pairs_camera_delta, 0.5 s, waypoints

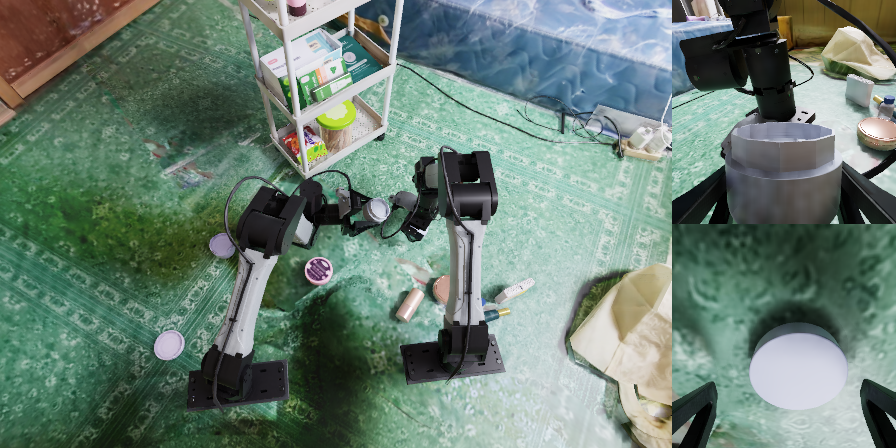R 250 8 1167, 3 51 86, 57 -72 40, 98. L 100 -31 1044, 99 -5 12, 10 92 -38, 64. Camera 1070, -2 -47 -88

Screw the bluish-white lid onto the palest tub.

R: position x=-1 y=-2 z=+16 rotation rx=+1.5 ry=+0.0 rz=-0.1 grip=-1 | L: position x=+0 y=+0 z=+0 rotation rx=-0.1 ry=+0.0 rz=+0.0 grip=-40
